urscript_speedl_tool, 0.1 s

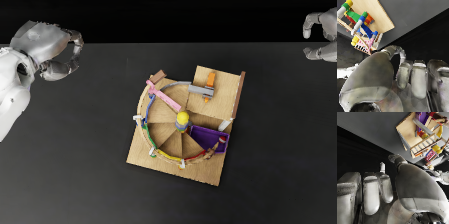R 308 779 317, -26 97 2, -8 0 -100, 24, tips -48 -78 195, -45 -109 195, -26 -77 96, -8 -80 90, 10 -86 79. L -195 776 287, 30 95 12, 0 -13 99, 0, tips -40 91 186, -40 96 186, -25 79 99, -6 81 93, 14 87 84. Camera 1030, 0 98 20, 100 0 0

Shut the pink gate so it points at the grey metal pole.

speedl(in_tool([0.000, 0.000, 0.000, 0.00, 0.00, 0.00]), a=5) # right
rq_move(187) # right
set_thumb([0.000, 0.000, 0.000]) # right
set_index([0.000, 0.000, 0.000]) # right
set_middle([0.000, 0.000, 0.000]) # right
set_ring([0.000, 0.000, 0.000]) # right
set_little([0.000, 0.000, 0.000]) # right
speedl(in_tool([0.245, 0.071, -0.057, 0.26, 0.14, -0.33]), a=5) # left
rq_move(255) # left
set_thumb([0.000, 0.000, 0.000]) # left
set_index([0.000, 0.000, 0.000]) # left
set_middle([0.000, 0.000, 0.000]) # left
set_ring([0.000, 0.000, 0.000]) # left
set_little([0.000, 0.000, 0.000]) # left
